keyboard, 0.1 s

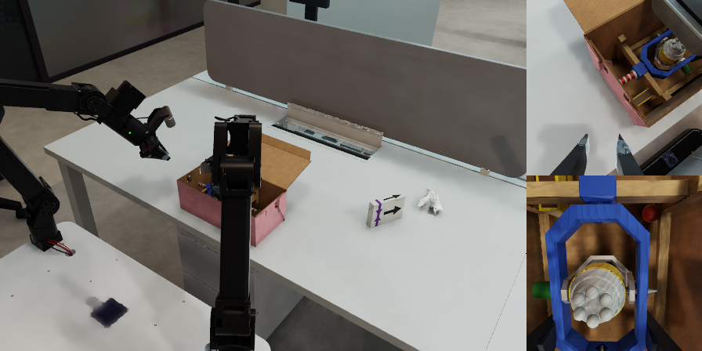R -79 778 1000, -23 96 17, 60 0 80, 60. L -260 680 1066, 61 77 20, 32 0 -95, 21. Camera 833, 0 57 82, 100 0 0

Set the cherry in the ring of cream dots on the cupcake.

R> x12
